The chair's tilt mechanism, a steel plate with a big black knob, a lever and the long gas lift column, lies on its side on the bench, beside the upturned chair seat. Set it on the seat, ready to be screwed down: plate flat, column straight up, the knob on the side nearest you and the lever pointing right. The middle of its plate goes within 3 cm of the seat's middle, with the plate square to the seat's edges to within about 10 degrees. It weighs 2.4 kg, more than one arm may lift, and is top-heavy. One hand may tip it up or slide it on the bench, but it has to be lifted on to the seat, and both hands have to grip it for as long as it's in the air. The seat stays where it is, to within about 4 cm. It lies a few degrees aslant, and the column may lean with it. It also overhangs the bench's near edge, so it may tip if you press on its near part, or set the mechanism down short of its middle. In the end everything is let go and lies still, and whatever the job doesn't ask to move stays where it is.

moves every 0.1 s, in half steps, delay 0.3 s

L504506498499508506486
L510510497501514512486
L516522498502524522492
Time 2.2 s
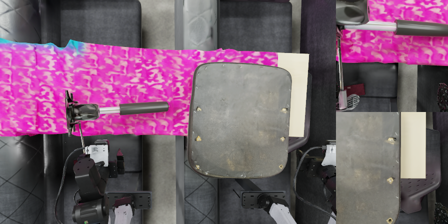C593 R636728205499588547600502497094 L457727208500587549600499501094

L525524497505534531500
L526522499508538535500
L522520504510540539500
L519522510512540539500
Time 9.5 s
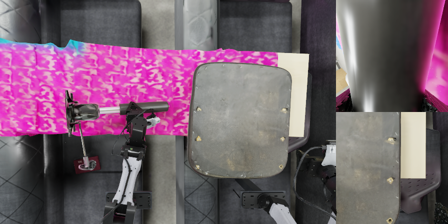C593 R636728205499588547600502497094 L473789245482571569488568427049

L551392532517500470490
L562360539524500460490
L560362543530500461490
L556370540534500463490
L572346542539504456490
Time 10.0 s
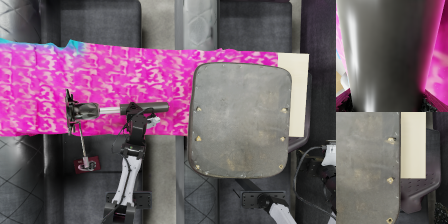C593 R636728205499588547600502497094 L473788244483575564490563423049

L572350540539506458490
L570354540538506460490
L566360537540506462490
L564366537540506464490
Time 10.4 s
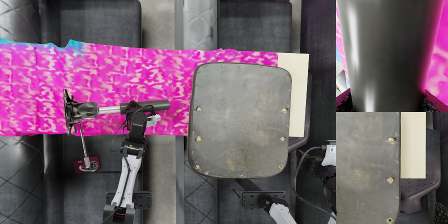C593 R636728205499588547600502497094 L474785246484577562495562422049

L562366539542506466490
L562366539542506466490
L558372536540506468490
L566352537539506458490
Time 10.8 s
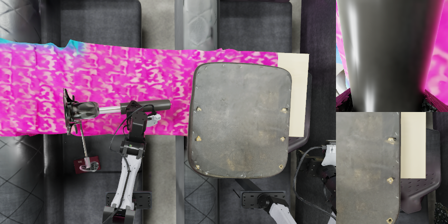C593 R636728205499588547600502497094 L475783246486577562497562422049

L570338538536506449490
L552352542535500455490
L549348535533502453490
L546352525529504455490
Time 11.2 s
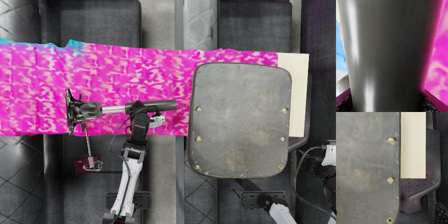C593 R636728205499588547600502497094 L483776247497576565504565424049

L542350521525506452490
L538340518526506444490
L516338516528508441490
L495340512529508439490
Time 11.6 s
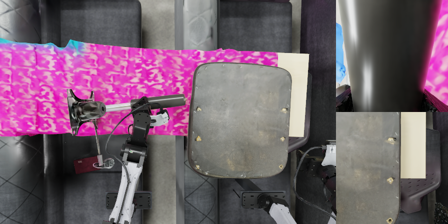C593 R636728205499588547600502497094 L490763250512572569521566428049

L471350509529510439490
L455360505526512440490
L446376500526512442490
L444388496526512446490
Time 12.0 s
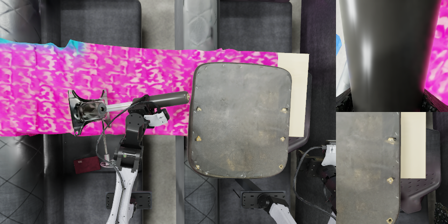C593 R636728205499588547600502497094 L492749252530564571539559430049

L466408494525514458490
L466426494524512462490
L458440494522508462490
L459448492520508464490
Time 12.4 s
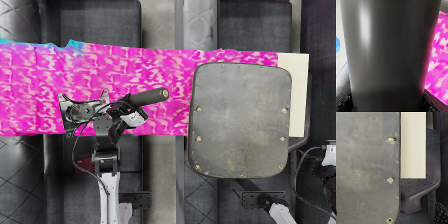C593 R636728205499588547600502497094 L478738253541552575559548435049

L445464492520500464490
L434480495520492466490
L452488495519496476490
L450498493518488478490
